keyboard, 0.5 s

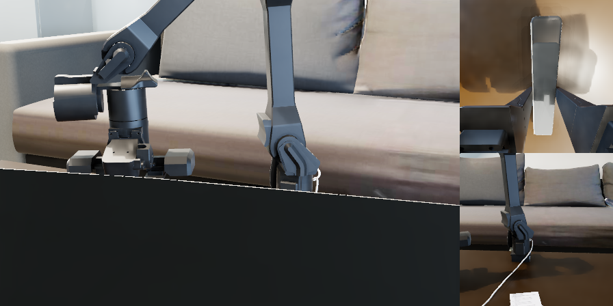R -147 326 856, 3 100 0, -100 3 5, 29. Camera 351, 0 27 96, 100 0 0

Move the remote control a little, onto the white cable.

> d6 r4 s1 e1 x7
